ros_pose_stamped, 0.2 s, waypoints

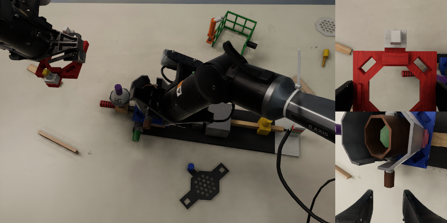R 264 33 147, 15 43 -89, -11 -89 -44, 34. L 373 230 203, 30 -22 -93, -16 -97 18, 88. Camera -4 23 705, 44 -2 -90, -1 -100 1
right_pose: {position: {x: 0.2639, y: 0.0329, z: 0.1465}, orientation: {x: -0.970, y: 0.070, z: -0.060, w: 0.224}}
right_gripper: {position: 0.0340}
left_pose: {position: {x: 0.3730, y: 0.2295, z: 0.2034}, orientation: {x: 0.980, y: -0.065, z: 0.158, w: 0.101}}
left_gripper: {position: 0.0878}

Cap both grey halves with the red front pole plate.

right_pose: {position: {x: 0.2679, y: 0.0428, z: 0.1251}, orientation: {x: -0.971, y: 0.067, z: -0.059, w: 0.224}}
right_gripper: {position: 0.0324}
left_pose: {position: {x: 0.3732, y: 0.2295, z: 0.2033}, orientation: {x: 0.980, y: -0.065, z: 0.158, w: 0.101}}
left_gripper: {position: 0.0463}
